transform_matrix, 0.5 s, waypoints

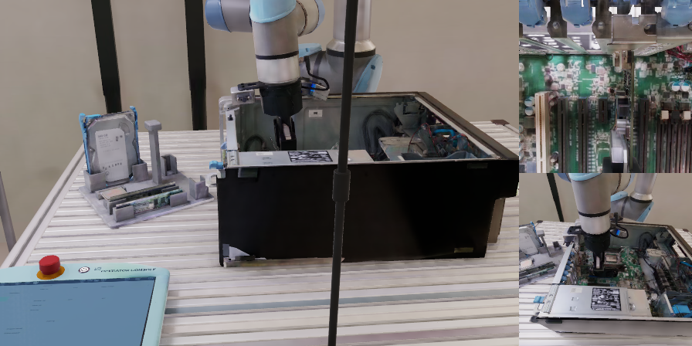R 439 -98 87, 2 10 -99, -100 6 -2, 15. Camera 1336 -261 463, -92 11 -39, 12 99 -1
matrix: -0.055 -0.998 0.025 0.439 -0.993 0.057 0.102 -0.098 -0.103 -0.019 -0.995 0.087; gripper: 0.015

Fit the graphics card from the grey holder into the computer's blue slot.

matrix: -0.055 -0.998 0.023 0.439 -0.993 0.057 0.102 -0.098 -0.104 -0.018 -0.994 0.082; gripper: 0.000
